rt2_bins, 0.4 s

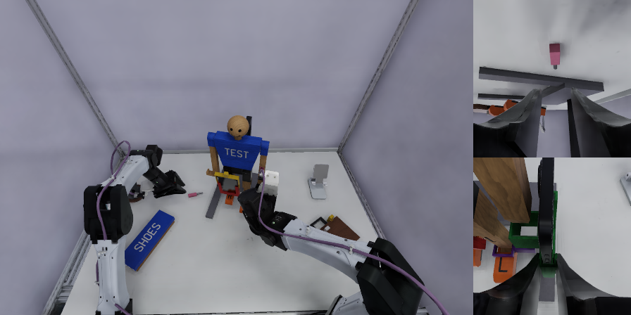R 363 -125 174, 91 -24 -33, -25 -97 0, 16. L 480 210 71, 8 -33 -94, 97 22 1, 30. Camera -79 -18 836, 69 -1 -72, -2 -100 0

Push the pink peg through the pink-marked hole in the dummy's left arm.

0 128 128 128 128 128 128 255 130 121 108 127 128 131 171
